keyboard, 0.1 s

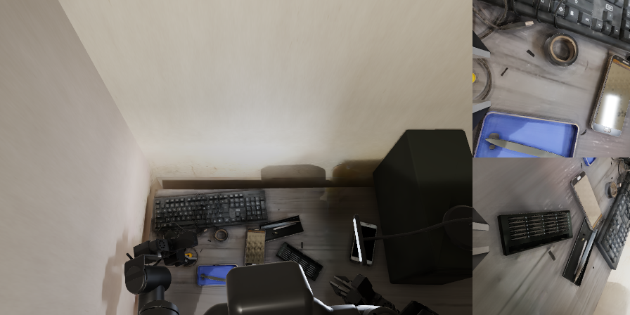R 311 1273 157, -53 67 51, 69 0 73, 17. L -187 1285 262, 47 88 13, 26 0 -97, 43. Camera 1336, -2 90 44, 100 2 0

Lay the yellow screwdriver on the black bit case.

R> x1 L> a1 f4 x14
